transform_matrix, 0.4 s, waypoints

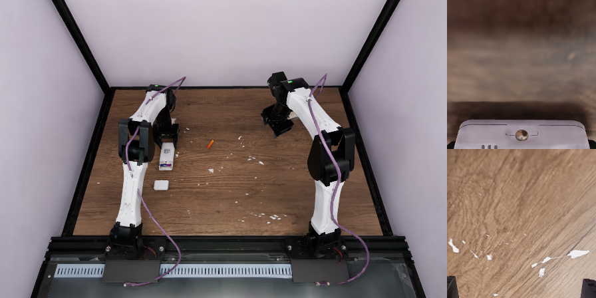R 407 -179 136, 11 11 -99, -85 -51 -15, 60. L 411 237 18, -34 0 -94, 0 -100 0, 53. Camera -177 -1 946, 52 1 -85, 0 -100 -1
right matrix: 0.519 -0.848 0.109 0.407 -0.854 -0.509 0.106 -0.179 -0.034 -0.148 -0.988 0.136; gripper: 0.060
left matrix: 0.940 -0.001 -0.341 0.411 0.000 -1.000 0.003 0.237 -0.341 -0.003 -0.940 0.018; gripper: 0.053

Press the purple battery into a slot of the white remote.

right matrix: 0.512 -0.850 0.121 0.408 -0.858 -0.502 0.108 -0.179 -0.032 -0.159 -0.987 0.138
left matrix: 0.950 0.008 -0.311 0.419 0.008 -1.000 -0.002 0.242 -0.311 0.000 -0.950 0.018; gripper: 0.012
